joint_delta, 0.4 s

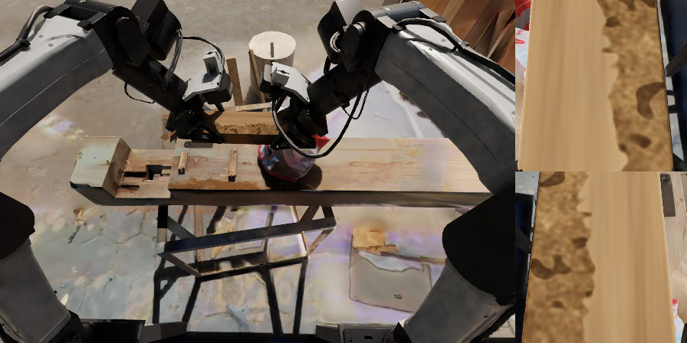R joints 18 112 108 -71 -40 -65, 368 -68 215, 0 67 -74, 100 -2 -2, 81. L joints -21 117 115 -73 39 66, 373 45 213, -4 -66 -75, -100 4 2, 57. Camera 53 -39 585, 50 2 -86, 2 -100 -1

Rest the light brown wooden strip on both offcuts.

R465498556421503465505 L505498498499505505458
